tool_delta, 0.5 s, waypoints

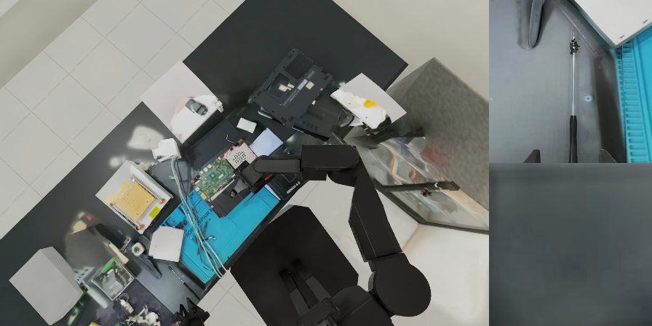R 22 1127 78, 0 100 1, -69 -1 72, 76. L -215 1072 -385, -50 71 50, 70 0 71, 30. Camera 1194, 0 99 12, 100 0 0

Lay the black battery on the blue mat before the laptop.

R559411503501502495458 L500500500500500500501
